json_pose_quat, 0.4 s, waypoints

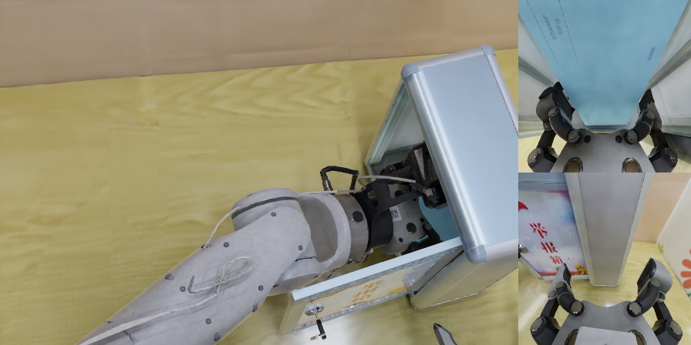R 326 -253 152, 97 24 0, 24 -97 0, 121. L 450 -243 108, 24 -91 -34, -97 -25 -1, 120. Camera 190 2 1023, 32 -1 -95, -3 -100 0
{"right": {"position": [0.326, -0.253, 0.152], "rotation": [0.084, -0.702, -0.085, -0.702], "gripper": 0.121}, "left": {"position": [0.450, -0.243, 0.108], "rotation": [0.347, 0.647, -0.503, 0.457], "gripper": 0.120}}

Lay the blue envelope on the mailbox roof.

{"right": {"rotation": [0.084, -0.702, -0.086, -0.702]}, "left": {"position": [0.450, -0.247, 0.107], "rotation": [0.347, 0.649, -0.504, 0.453], "gripper": 0.111}}
